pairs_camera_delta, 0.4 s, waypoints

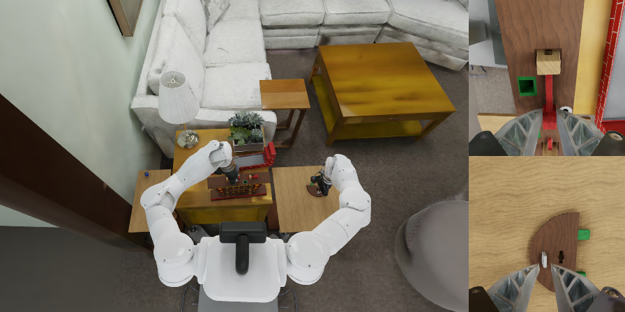R 494 190 1405, 0 50 87, 12 -86 49, 20. L 15 112 1282, 27 45 85, -10 -86 49, 12. Camera 1389, -1 -50 -87

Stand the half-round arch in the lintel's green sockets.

R: position x=+0 y=+0 z=+0 grip=-1 | L: position x=-13 y=+2 z=-1 rotation rx=+0.0 ry=-0.1 rz=+0.0 grip=-12
